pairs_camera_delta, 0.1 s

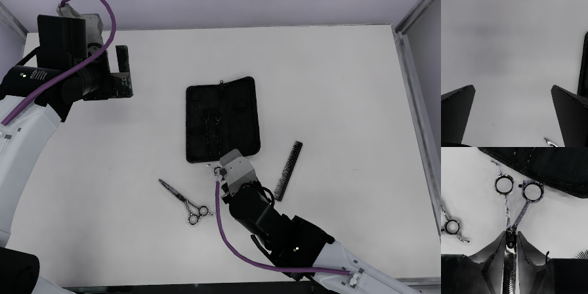R 36 98 684, -40 -44 80, 83 -54 12, 12. L -251 -137 663, -2 -36 93, 100 -5 1, 87. Camera 761, 0 -29 -96

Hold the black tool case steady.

R: position x=+6 y=-12 z=-18 rotation rx=+1.9 ry=-6.4 rz=-6.9 grip=-12 | L: position x=+40 y=-10 z=+15 rotation rx=+0.4 ry=-0.8 rz=-0.8
